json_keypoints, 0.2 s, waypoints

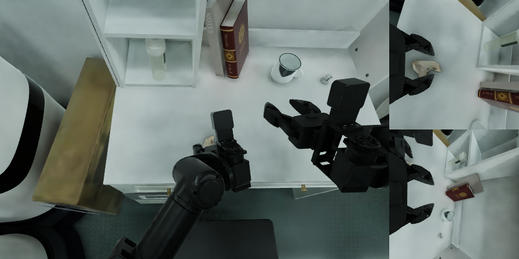R 439 -76 229, 81 11 -57, 14 -99 1, 61. L 398 88 33, 55 10 -83, 18 -98 0, 62. Camera 151 186 719, 40 -7 -91, -3 -100 6
{"right": {"points": [341.7, -89.5, 297.4, 433.6, -36.1, 228.5, 444.8, -116.4, 228.9]}, "left": {"points": [331.8, 75.8, 132.2, 405.4, 47.4, 33.0, 390.7, 127.7, 32.7]}}

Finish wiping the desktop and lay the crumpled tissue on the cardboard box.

{"right": {"points": [341.7, -89.4, 297.4, 433.5, -35.5, 228.4, 444.8, -117.0, 228.9]}, "left": {"points": [331.9, 75.5, 128.2, 405.5, 47.2, 28.8, 391.0, 128.3, 29.1]}}
